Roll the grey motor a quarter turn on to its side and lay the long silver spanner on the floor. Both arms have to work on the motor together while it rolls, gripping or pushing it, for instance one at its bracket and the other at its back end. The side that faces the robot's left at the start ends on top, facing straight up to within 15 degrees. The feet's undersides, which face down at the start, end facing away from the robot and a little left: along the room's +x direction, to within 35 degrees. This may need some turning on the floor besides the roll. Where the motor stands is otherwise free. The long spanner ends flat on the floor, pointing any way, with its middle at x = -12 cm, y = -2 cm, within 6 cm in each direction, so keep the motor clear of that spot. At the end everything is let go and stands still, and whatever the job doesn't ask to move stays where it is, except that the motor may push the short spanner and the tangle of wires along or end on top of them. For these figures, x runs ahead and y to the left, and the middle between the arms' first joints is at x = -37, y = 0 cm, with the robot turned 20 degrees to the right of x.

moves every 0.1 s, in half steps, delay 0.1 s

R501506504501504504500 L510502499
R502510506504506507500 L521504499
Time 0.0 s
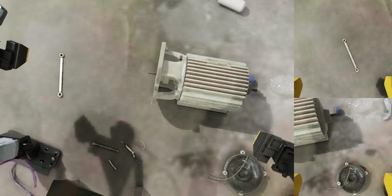C580 R580640247518587546594499466093 L412643309516589542593501464093

R504522513510516518493 L547508497502498499495
R507532521515524527493 L567514499504494499495
R509530527522528533491 L578514499508488497492
R506524532523528532495 L579510503509484497494
R504514530524524528500 L563504506511480496500
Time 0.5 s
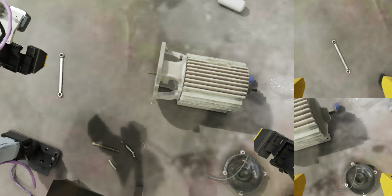C580 R581647249512588546589511455083 L425646307517590541592501460085

R503516533524524528494 L564502508511480496494
R504518532525526530494 L567508511511478496494
R503514528524524528500 L565512510509482497500
R504512530524524528495 L567514511509480497494
R504512532527526529495 L570514513509480497494
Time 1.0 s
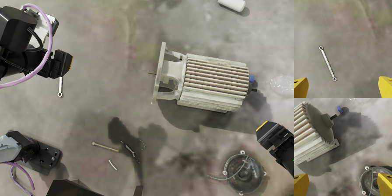C580 R582654253505585552577529444076 L440648306516588545593501463077

R505510528524524528500 L567510511509482497500
R505512528524524528494 L570508513509482495495
R506510530526524527494 L573502511513482494495
R503510528525522525500 L570496513513484494500
R506508530526524527494 L576490513514484491494
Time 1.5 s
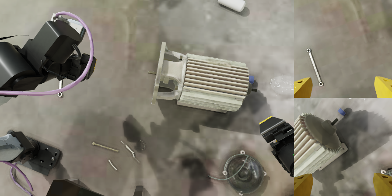C580 R583661256500581558561546436067 L455654305513588546594503467069

R506506532528526527494 L578488514516482491494
R508502529525524525500 L573488511514484491500
R508504529525524525495 L577494510515486493494
R508502531528524527495 L578494512515484493494
R507504527525522525500 L573492511515486493500
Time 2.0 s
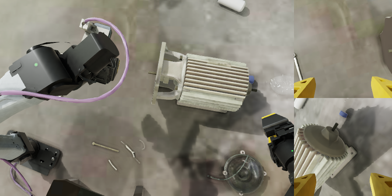C580 R584667260497576565542560432059 L470656304512586550596503471060

R508504529525524525494 L577494508513486494495
R511502532528526527494 L577496508513486494495
R510502528525524525500 L570494508513486494500
R510504528525524525495 L571500504511486496494
R513504532526524527495 L573502503512486498494
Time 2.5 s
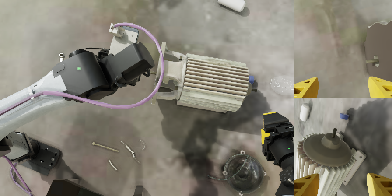C580 R585673263496569572520571432051 L487658304513583554597501475053

R512504530525522525500 L564502502510488499500
R513510538523522526494 L561510501509488501494
R513518546523522526494 L558514504508486504494
R510518543520518521500 L548510505508488504500
R508516548518512515500 L531514504506490506500
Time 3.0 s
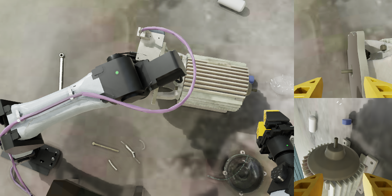C580 R588679267499562578498578438042 L504660305515580558598498479044

R503508554515506508500 L511514503505490509500
R502510556514504504500 L508510506506492506500
R503512547509504503500 L506510506506492506500
R506512538509504501500 L505510503506494506500
R507506527506504500500 L503506503506496506500
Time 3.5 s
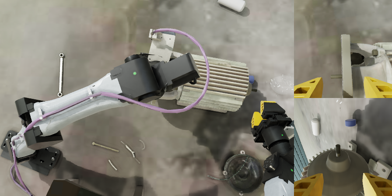C580 R587683275497558581490581442042 L509663306513580559598498482044

R508504523506504498500 L499506503504496507495
R505504522 L497504503504496507495
R503506522 L497506505504496505500
R503508522 L496510506504496507500
R504508524 L496510506504496507500
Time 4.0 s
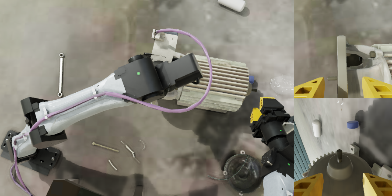C580 R588685279498557582489581443042 L510664306513579560598498482040

R505506522 L496512508504496507500
R506500517 L496512508504496507500
R506494513505502496500 L496508506504496505500
R506492513505502496500 L494506506504496505500
R506494511 L494506506504496505500
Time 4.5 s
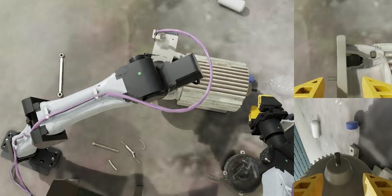C580 R588687280498557582488581443042 L510664306512579559598499482040

R505496509 L496506506504496505500
R503496508 L497506503
R502498506 L496502501
R501498504 L496494499
L497492499
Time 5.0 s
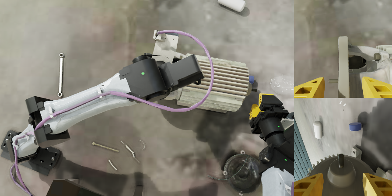C580 R588686281499556583489582444042 L510666307509579561599502484040

L497492499
L499494498
hold
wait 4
R501506515 L503508509
R501512527 L507520521497500499500
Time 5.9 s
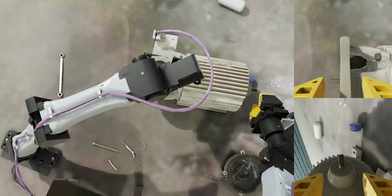C580 R588686282499556583489582444042 L510665307509579561599502484040

R500516538499500498491 L508532531497500499494
R505506540503500497491 L513540534497502499494
R509496539505502496495 L513548534
R511492534507502496500 L514552529495504504500
R510492528505502496500 L516550522494506502500
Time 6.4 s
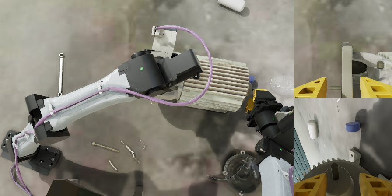C580 R587691287497558582489581442034 L510667311509578562599501485035

R509490520 L516542516494506502500
R508490518 L513538515494506502495
R508492518 L511540515496504501495
R507496521 L512544517494504502500
R505498522 L511548520494504502500
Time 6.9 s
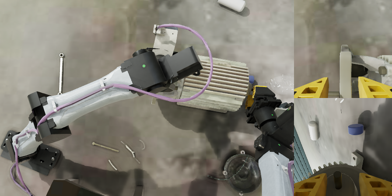C580 R587693290498557582489581443034 L510669313509578562599501485030

R506494519 L509542516494504502500
R507488515 L508540512494506502500
R508486510 L509536508494506502500
R508486510 L508534506495506504500
R507488508 L508528506494504502500
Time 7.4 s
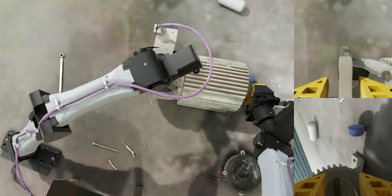C580 R587694291498557582489581443034 L511672314509578562599501485030

R507488508 L506528506494504502500
R506490506 L506526504
R503494503 L505524503
L502520499
L501518496
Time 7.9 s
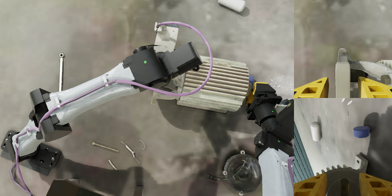C580 R588692292499556583490582444034 L512673316511579561599499484030

L498516494497502505500
L497516492497502505500
L496516495497500505500
L494514494496500506500
L494512494496500506500
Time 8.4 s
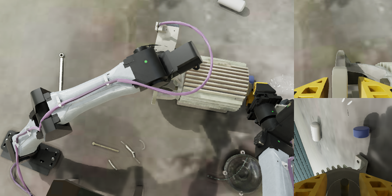C580 R588692292499556583490582444034 L513673317511578561599498484030

L494510494496500506500
L494510494497500505500
L494510494497500505500
L494510494497500505500
L494510494
L494510494497500505500
L494510494497500505500
L494510494
L494510494497500505500
R500500500500500500466 L494510494497500505470
R500500500500500500466 L494510494497500505470
R500500500500500500488 L496510493495502504488
R501498502502500499492 L499510492494500502488
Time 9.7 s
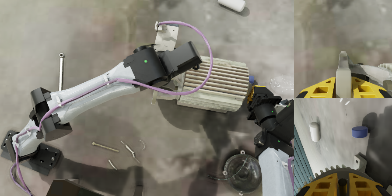C580 R588692292499557582489582443009 L512673317510577562599500484013

R501498502502500499492 L499510492494500502488
R501498502502500499492 L499510492
R497492499503498501492 L497506497496500501490
R494488494503496503492 L494502502499500503490
R491482491503494503492 L492502503
R485476488504494505492 L491502503
R479474482504494507492 L490502501
R477474474504496507492 L492502501497504503490
R475474468504498507492 L494502500497506503490
R473474463503500508492 L494502502497508503490
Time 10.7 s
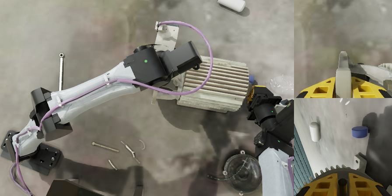C580 R588692292499557582489582444009 L512673317510578562599501484013

R472476459503502508492 L496502501495510504490
R470476453501504508492 L496504501495512504490
R470476447501506508492 L499502503495514504490
R466476444499506509492 L499502503495516504490
R467476446499504509492 L499502503495516504490
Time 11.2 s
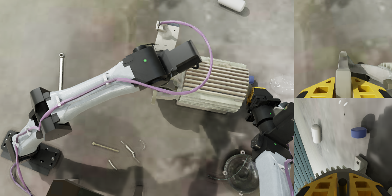C580 R588692290503555583488583445009 L512673317511578561598501481012

R465478446499504509492 L499502503495514504490
R466478448499504509492 L499502503495514504490
R466478448499504509492 L499502503495514504490
R466478448499504509492 L499502503495514504490
R500500500500500500492 L500500500500500500490
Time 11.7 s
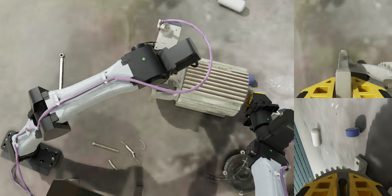C580 R587692286508556582485582445009 L513673317514579559597501476013

R500500500500500500492 L500500500500500500490
R501496510
R501496510
R503496509
R505496509
R505496509 L500500500
R505496509
R505496509
R505496509
R505496509
R505496509
R505496509
R505496509
R505496509
R505496509
R505496509
R505496509
R505496509
R505496509
R505496509
R504496507
R503498501
R500500500
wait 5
L498500501500500500514
L498500501500500500507
hold
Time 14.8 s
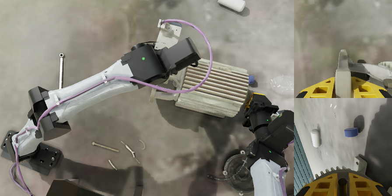C580 R587692286509556582485582445009 L513673317514580559597501475017

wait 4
L500498500
L500496500497500499500
L502494499
L502492499
L501492502
L501492502
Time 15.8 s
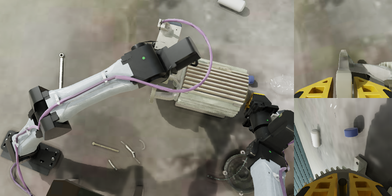C580 R587692286509556582485582445009 L513674317514580559597501475019

L501492502
L501492502
L501492502
L501492502
L501492502
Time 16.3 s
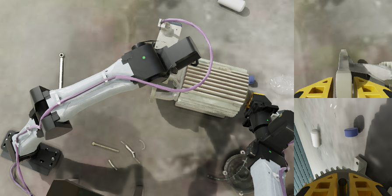C580 R587692286509556582485582445009 L513674317514580558597501475019

L503492501
L502492499
L501492502
L503492501
L502492499
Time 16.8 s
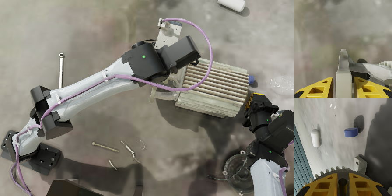C580 R587692286509556582485582445009 L513674317514581557597501475019

L502492499
L502490499
L503486501
L502486499501500497481
L503486501501500497481
L503486501503500497488
L501486502503500497488
L501486502503500497488
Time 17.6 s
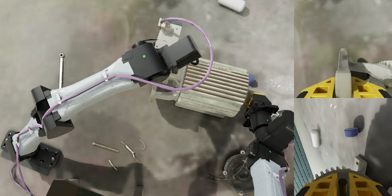C580 R587692286509556582485582445009 L513674317514581557597501475012

R490490501503492503492 L495484491503500501490
R480478503508484506492 L487480479501502504490
R470468504510480505492 L479472469501502508490
R456458506513474506492 L474466460499502511490
R446448508515470508492 L465460451501504515490
R439438506520464508492 L457452441499504517490
R436434504520464508492 L453450434502504518490
R433430501522462508492 L449448429502506518490
R434430499522464508492 L448450427506506517490
R435430496519466506492 L448452427508506516490
R442434492518470504492 L449452424509506516490
R452440489516476505492 L450454426509506516490
R465448482513482502492 L451452424513506515490
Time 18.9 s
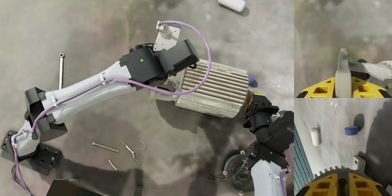C580 R587692285507557582486582445009 L512673316515579559597500475013

R477456474509488501492 L455452422515506514490
R478464467507492502492 L454450418518506515490
R480474460503494503492 L454450414520506515490
R478480454499496504492 L454452414522504514490
R477488451497496505492 L456454413523504513490
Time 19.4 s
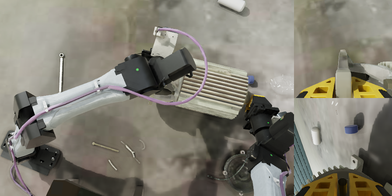C580 R586691284507556582486582445009 L511671314518574565597499475013

R477494449494496506492 L457456415523504511490
R476500447492496509492 L459458417523504511490
R475504445492496509492 L460462418525504511490
R475508445491496509492 L463464420524504509490
R475510445491496509492 L465466419524504509490
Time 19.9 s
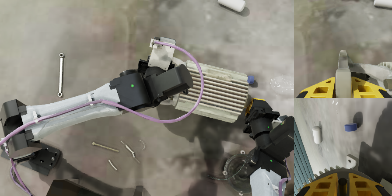C580 R585689281508556583486583446009 L510668309519565573597499475013

R476512447491498509492 L468470422523504507490
R477510449492498507492 L470472423523504507490
R478510448492498507492 L473474425525504504490
R479508450492498507492 L475476426525504504490
R480508452492498507492 L477478425524504503490
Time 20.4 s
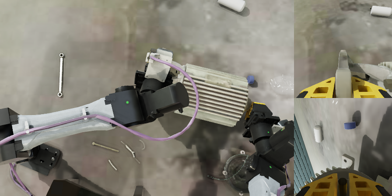C580 R585687278508555583486583447009 L509666303521556580597500475013

R480506454494498506492 L480480429523502501490
R481506456496498506492 L481482430523502501490
R484504457497498505492 L482482432523502499490
R484502457 L482484432525502498490
R484502459497498503492 L482486434524502496490
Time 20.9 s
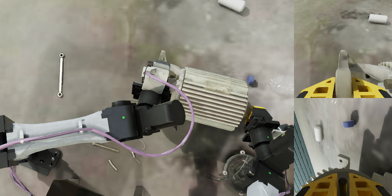C580 R584686274508554584487584447009 L507664298522546586597500475013

R485500461 L484486438524502496490
R487502466 L487490448518502498490
R487502468499498503492 L488490451516502499490
R488500470 L489490453516502497490
R488500470 L488490451518502496490
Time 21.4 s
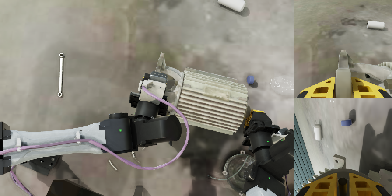C580 R583686272508554583487584447009 L506663293523538590597500476012

R488500470501498502492 L489492453518502496490
R489500472 L489492455516502497490
R489500479 L490492463512502498490
R490498482 L492494471508502499490
R491498484 L494494475506502498490
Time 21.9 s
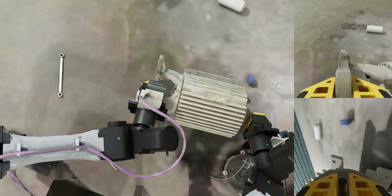C580 R583686270508554584487584447009 L505662290523532592597500476013

R491498484 L494494475506502500490
R491498484 L493496473506502500490
R491498484 L494494475506502500490
R491498484 L494494475506502500490
R491498486 L494494475506502500490
R491498486 L494494477
R491498486 L494494477
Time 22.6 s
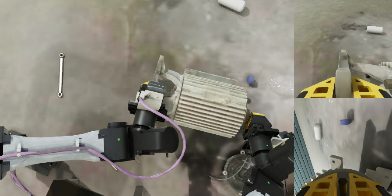C580 R583686269508554584487584447009 L505662289523531592597500476013

R491498486 L494494477
R492500488 L495494478
R492500488 L496494480
R492500490 L496494482
R492500490 L496494482
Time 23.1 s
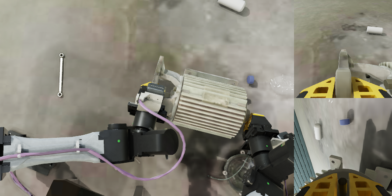C580 R582686269509554584487584447009 L505662288523530593597500476013

R492500490 L497494484
R493498492 L497494484
R493500492 L497494486
R493500492 L497494486
R493500492 L497494486
R493500492 L497494486
R493500492 L497494486
R493500492 L497494486
R493500492 L497494486
R493500492 L497494486
R493496492501496504492 L506496485496508499490
R495492491502494506492 L516500484491514497490
R493492485498494507492 L516500473480516498490
R489490480496494508492 L515500461470518499490
R490494476490496508492 L509502453461518503490
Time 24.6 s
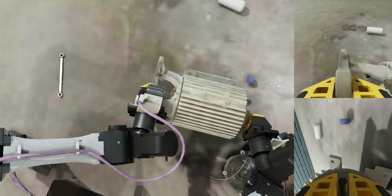C580 R582686268508554584487584447009 L505662287523531593597500476013

R489494472486498509492 L505504446454516503490
R490496472482498508492 L502506442453512503490
R489498472482498508492 L499506441451510504490
R489502474479498507492 L497508442451508504490
R491504473479498507492 L496508442453506503490
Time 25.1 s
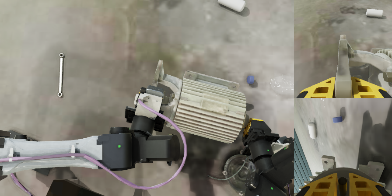C580 R581686265506559580485580442009 L503664282522549584597500475012

R492504475479500507492 L494508443453504503490
R492508475477500506492 L494508443453502503490
R492512477477500506492 L493508448454502503490
R494512481477500506492 L493508454456500502490
R496514482478500505492 L494506462463498502490
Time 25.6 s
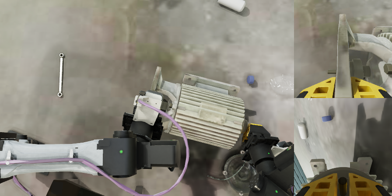C580 R580687260504567574483573434009 L501666273519567571597500475012

R497516486478500503492 L494504468465496501490
R499518490480500503492 L496502474468496500490
R503518495482500502492 L499498484472494499490
R509516501484500501492 L502488499479492494490
R511514509487500498492 L504480513485492492490
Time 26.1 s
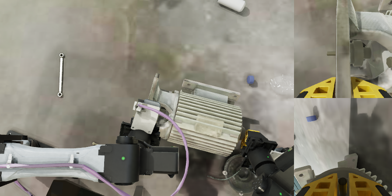C580 R579689254501576565481564426009 L498670263514583554597500475012

R514508516491500497492 L508468531494490489490
R517500526494498496492 L513452551506488485490
R518490534501498496492 L515442563513486481490
R517486532501496496492 L516440562512486479490
R515484527499498496492 L516442554509486478490
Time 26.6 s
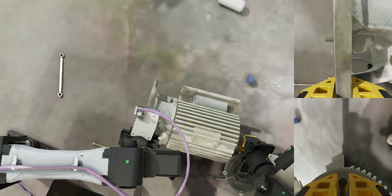C580 R578693250500583556478555419009 L497674255510591540597501475012

R513484521497498497492 L515444546505486477490
R511484515496498499492 L516446535501486478490
R511484507492498501492 L516448524497488480490
R509488501489498504492 L517452513492488482490
R506490498487498506492 L516456505491490484490
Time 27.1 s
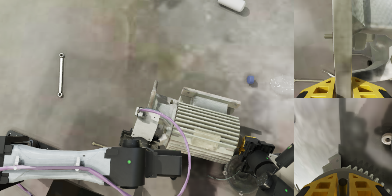C580 R578694249498585552477550417009 L497675253508593536597502475012

R503492495485496507492 L516462497487490487490
R501496491484496509492 L516468491484490489490
R501500491484496509492 L515472487484492491490
R501500491486496509492 L513474489484492491490
R501498496488496508492 L512474498489492491490
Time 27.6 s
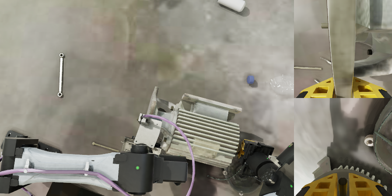C580 R577698244493590542475539412009 L497678246502596526597505475013

R499492504492496507492 L512470511493494492490
R500492506494496508492 L511470515497494492490
R499496504494496508492 L510476511497496492490
R499500503492496509492 L509480508496496495490
R499500503492498509492 L509480508497496492490
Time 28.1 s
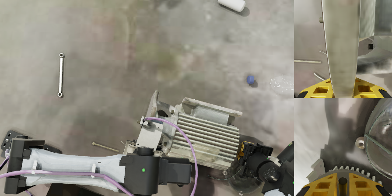C580 R577699243491592538475535410009 L497679244498597523597508475013

R499504503492498507492 L508484506498498494490
R498508501492498507492 L507490502499500496490
R498512501492498507492 L507494502501500497490
R498512501492498507492 L508494504
R498512501492498507492 L508494506
R498512501492498507492 L508494506
R498512501492498507492 L508494506
R498512501494498506492 L508494506
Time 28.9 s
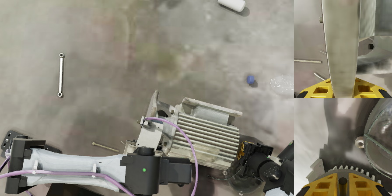C580 R577699243490592537475533409009 L497679244498597523597508476012

R497512499495498504492 L508494506
R497512499 L506494504
R497512499 L508494504
R497512499 L508494504
R498512501 L506494504
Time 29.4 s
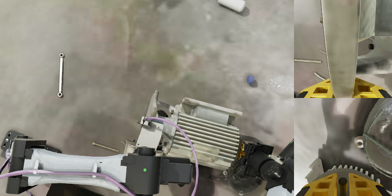C580 R577699243488593535475532409009 L497679244497597523597509476013

R498512501 L506494504
R498512501 L508494504
R497512499 L508494504
R498506501498500501523 L503498501499500498522
R500500500500500500523 L500500500500500500522
R500500500500500500517 L500500500500500500517
R501496502
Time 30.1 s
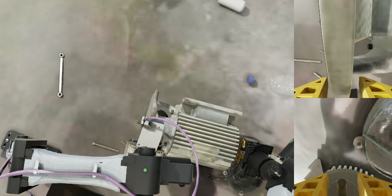C580 R577699243488593535474531408030 L497678244498597523597508476032

R504486499 L498494507
R504474494 L501484515
R508448485501500497507 L507460534500500487500
R506426475502498499507 L508442548501500477500
R511404469502496499508 L507424565501500472500
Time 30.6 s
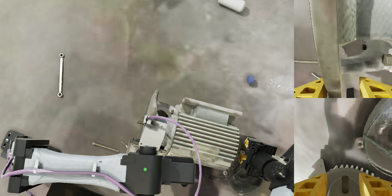C580 R579696243489593535473531409035 L499676246500597523597506475032

R513394464500496500505 L515398569503500465500
R512398466498494501506 L499394568502500468505
R508408466497492503500 L477402565500498475505
R497438472496492506500 L461430549499498485500
R490464476494492508500 L444448542496496489500
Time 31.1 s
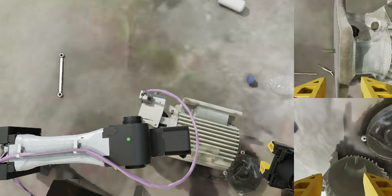C580 R587675240493592539473536411044 L500665259511597523597494478037

R485482480493494511500 L430462538496496487500
R491482484494494508500 L415470543494494487500
R492484490496496506500 L442472534497494484500
R491490492497496505500 L453480535495496491500
R487498494497496505500 L450496534491496503500
